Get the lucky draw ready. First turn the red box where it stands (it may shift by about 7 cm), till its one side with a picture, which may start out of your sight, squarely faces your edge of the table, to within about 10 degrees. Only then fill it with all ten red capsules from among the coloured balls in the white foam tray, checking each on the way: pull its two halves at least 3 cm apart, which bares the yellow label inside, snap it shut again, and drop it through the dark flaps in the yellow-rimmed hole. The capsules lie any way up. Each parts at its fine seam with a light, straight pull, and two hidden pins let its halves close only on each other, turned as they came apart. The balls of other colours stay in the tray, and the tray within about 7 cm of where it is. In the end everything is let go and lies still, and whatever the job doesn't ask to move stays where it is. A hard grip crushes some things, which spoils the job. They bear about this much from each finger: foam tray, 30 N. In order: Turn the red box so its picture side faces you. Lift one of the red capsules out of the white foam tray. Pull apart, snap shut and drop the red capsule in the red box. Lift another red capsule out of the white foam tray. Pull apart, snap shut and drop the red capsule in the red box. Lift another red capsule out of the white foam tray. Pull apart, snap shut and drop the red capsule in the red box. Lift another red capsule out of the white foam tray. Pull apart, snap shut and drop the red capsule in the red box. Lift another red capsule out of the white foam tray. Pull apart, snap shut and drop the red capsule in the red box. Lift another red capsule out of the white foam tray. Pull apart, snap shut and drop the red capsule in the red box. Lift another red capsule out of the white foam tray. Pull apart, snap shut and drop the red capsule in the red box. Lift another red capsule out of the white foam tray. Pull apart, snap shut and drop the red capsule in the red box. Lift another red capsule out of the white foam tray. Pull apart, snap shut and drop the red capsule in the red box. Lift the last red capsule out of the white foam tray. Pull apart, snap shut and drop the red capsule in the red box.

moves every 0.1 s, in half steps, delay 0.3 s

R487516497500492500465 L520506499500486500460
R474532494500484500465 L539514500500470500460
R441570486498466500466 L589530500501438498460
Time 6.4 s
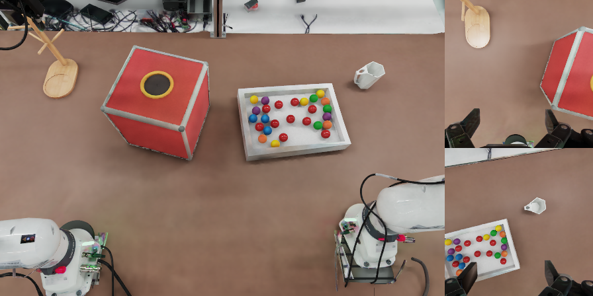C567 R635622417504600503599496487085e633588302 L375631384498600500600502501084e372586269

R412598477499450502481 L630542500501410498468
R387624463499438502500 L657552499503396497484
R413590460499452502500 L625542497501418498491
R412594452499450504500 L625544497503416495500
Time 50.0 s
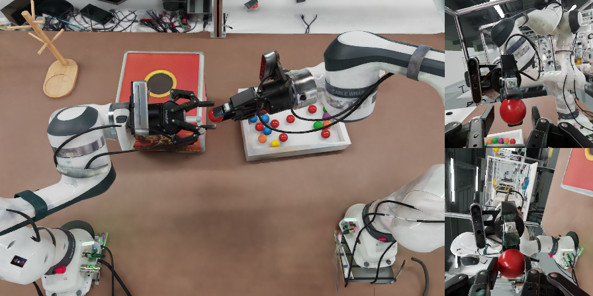C567 R496638327405514472509598519035e640585269 L497638327600500510510517402051e370588233

hold
hold
hold
L502500500
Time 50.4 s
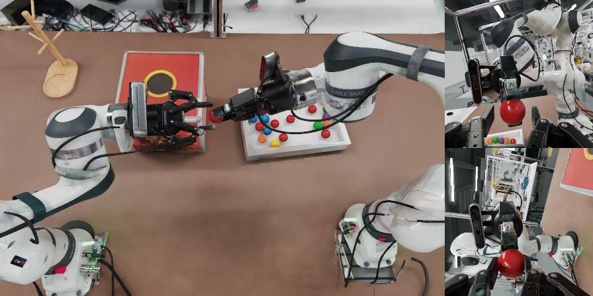C567 R496638326405514472509598518035e640585269 L496638327599500510510518402051e369588232

L504500499
L504500499
L504498501
hold
hold
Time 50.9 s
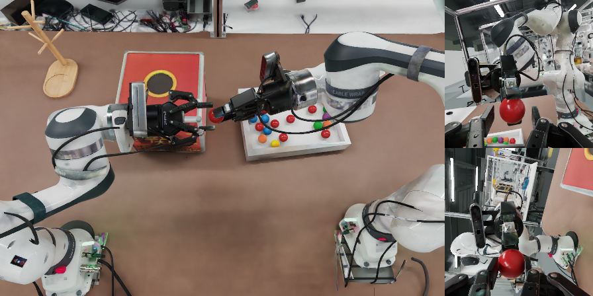C567 R496638326405514472509598519035e641585269 L496638327600500510510517402051e369588232

hold
hold
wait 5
L504502501
L504502501
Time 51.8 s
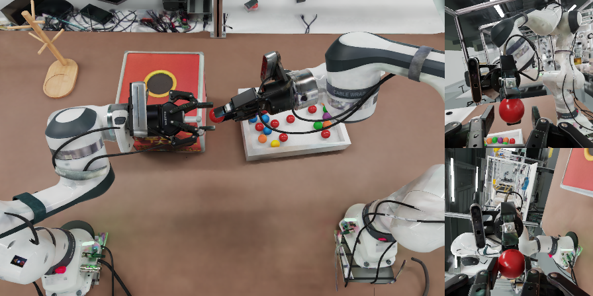C567 R496638326405514472509598519035e641585269 L497638326600500510510517402051e369588232

L505502503
L505502503
L503502503
L503504503
L503504503
L503504503
L503504503
L503504503
L502502501
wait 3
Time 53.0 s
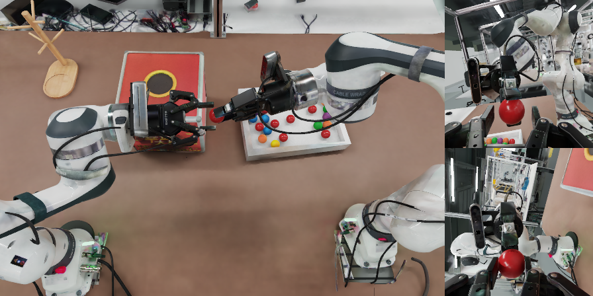C567 R496638326405514472509598519035e641585269 L497638326600500510510517402051e370588232

hold
L500500500502500500460
L500500500502500500460
L500500500502500500460
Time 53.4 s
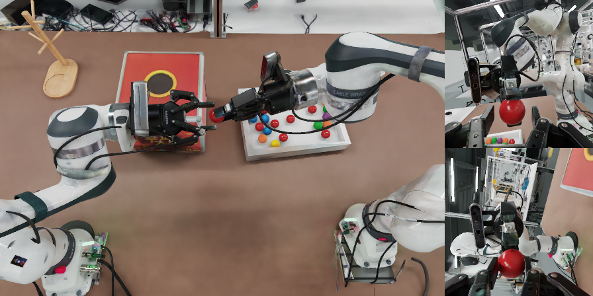C567 R496638326405514472509598519035e641585269 L497638327600500510510517402051e370588232

L501502498502500500465
L501502498502500500465
L501502498502500500465
hold
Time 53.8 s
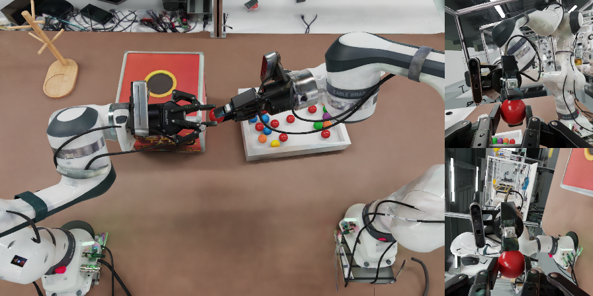C567 R496638326405514472509598519035e641585269 L497638327600500510510517402035e370588232

hold
L501502496
L501502496
L501502496
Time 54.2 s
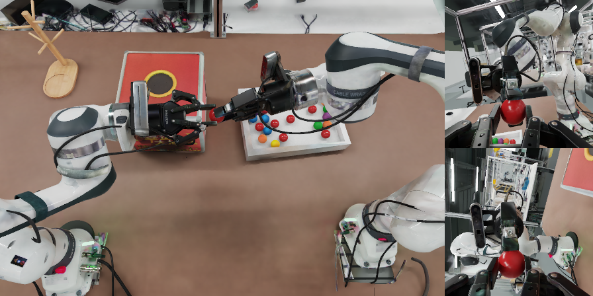C567 R496638326405514472509598519035e641585269 L497638327599500510510517402035e370588233

L501502496
L501502496
L501502496
L501502496
R498500500498500500518 L501502496
R498500500498500500518 L501502496
R498500500498500500518 L499502496
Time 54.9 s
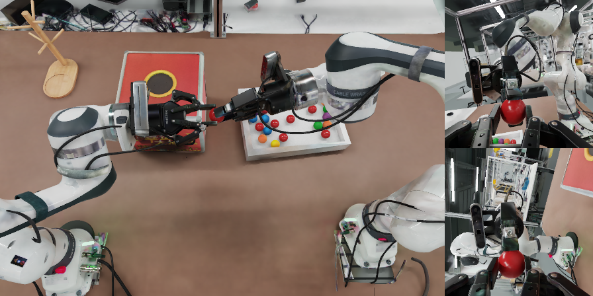C567 R496638326405514472509598519035e641585269 L497638327599500510510517402035e370588233

R498500500498500500512
L495498505
L494496508
L494496508
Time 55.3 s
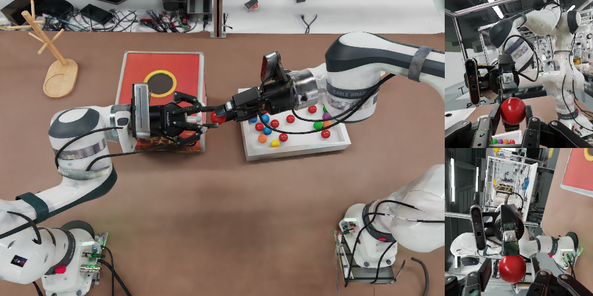C567 R496638326405514472509598519053e641585269 L498638326600500509509518402035e370588233

L494496508
L494496508
L495498505
L497498503
R507500502500502502500
R516498506499506504500
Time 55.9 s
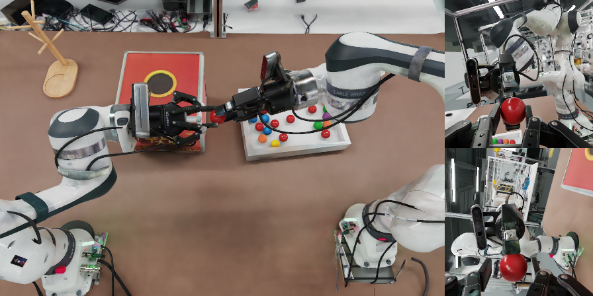C567 R496638326405514472509598519053e641585269 L498638327600500510510518402035e370588233

R527498508501516512500
R535500510501526520500
R530504503505530521500
R521506493506530517500
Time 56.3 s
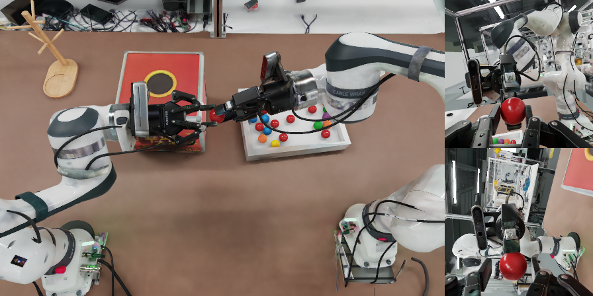C567 R496638327404512473507598517053e641585269 L497638327599499510510518402035e370588233

R512504482508520508500
R505500480509510504500
R508496483508506500500
R510494491508504500500
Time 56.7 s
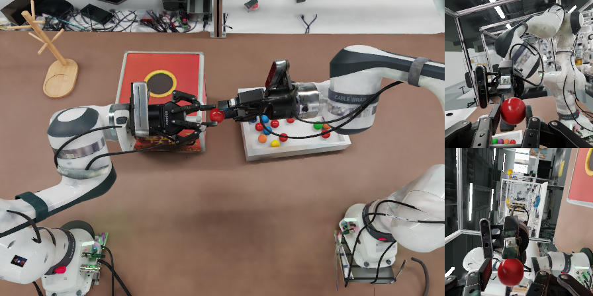C567 R497638330401500487498599514053e642586267 L497638327599499510510517402035e370588233

R513496493508504498500
R512496491508504498500
R512496491508504498500
R512496491508504498500
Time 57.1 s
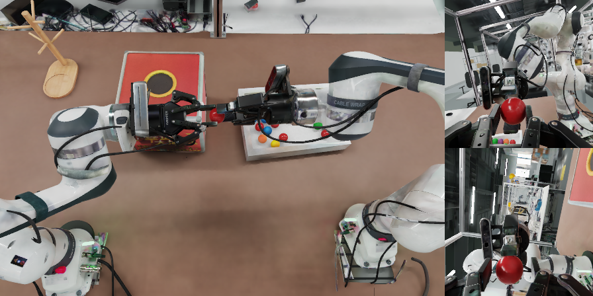C567 R496639329401499489498599514053e642586266 L497638327599499510510517402035e370588233

R512494491506502500500
R512496491
R509498494
R506502499
hold
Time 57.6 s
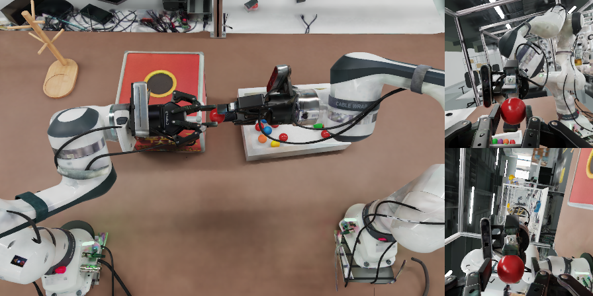C567 R497638328401500490498599517053e643586266 L497638327600499510510517402035e370588233

hold
R497502503
R497500503
R497500503
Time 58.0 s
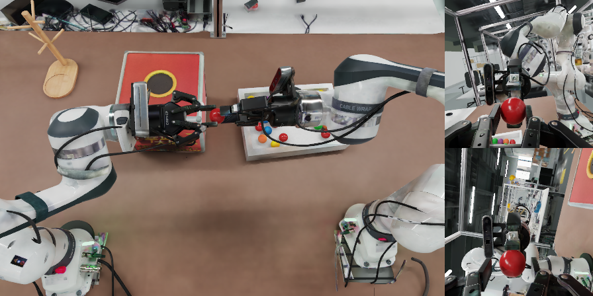C567 R498638327400500490498598518053e645587264 L497638327599500510510517402035e370588233

R497500503
R497500503
R497500503
R497500503
R497500503500500500460
R497500503500500500460
R497500503500500500460
R497500503500500500464
R497500503500500500467
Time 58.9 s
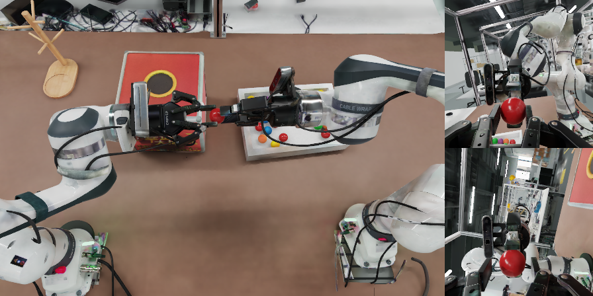C567 R498638327400500490498598518052e645587264 L497638327599500510510517402035e370588233

R497500503500500500467
R497500503500500500467
R497500503
R497500503
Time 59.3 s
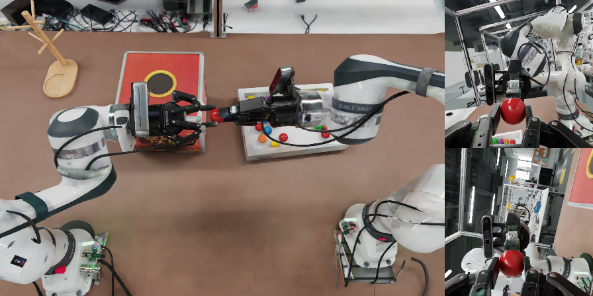C567 R498638327400500490498598518033e645587264 L497638327599500510510517402035e370588232

R497500503
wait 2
R505502505500504498490 L492502502499498502490
R514502507501506496490 L487502505499494504490
R521504511500510494490 L479504507500490506490
R526504514502512491490 L473504509500488506490
R533504516502514491490 L469504510500486506490
R539504517500516492490 L467506508500486506490
R542500510500514494490 L470502505499490504490
